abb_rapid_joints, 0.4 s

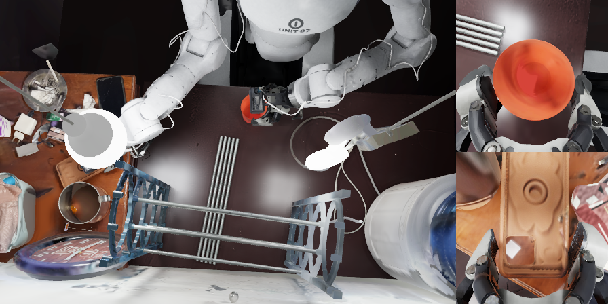R joints -66 -93 115 -106 -120 23 78, 421 -516 46, 33 -63 -70, -84 -54 9, 87. L joints 71 -65 -41 -123 57 -23 -64, 246 -67 29, 10 -70 -71, -99 -13 0, 87. Camera 584 -132 1333, -15 -1 -99, -5 100 0
T_ROB_R: MoveAbsJ [-65.6,-93.3,115.2,-106.1,-120.3,22.7,77.8], vmax, fine, tool0;
T_ROB_R: g_MoveTo 87.4;
T_ROB_L: MoveAbsJ [70.5,-65.4,-40.6,-123.0,56.9,-23.4,-63.9], vmax, fine, tool0;
T_ROB_L: g_MoveTo 87.0;

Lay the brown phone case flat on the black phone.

T_ROB_R: MoveAbsJ [-65.3,-93.7,115.7,-106.1,-120.6,22.3,77.5], vmax, fine, tool0;
T_ROB_R: g_MoveTo 59.2;
T_ROB_L: MoveAbsJ [70.8,-65.7,-40.4,-122.4,57.2,-23.5,-63.6], vmax, fine, tool0;
T_ROB_L: g_MoveTo 83.1;
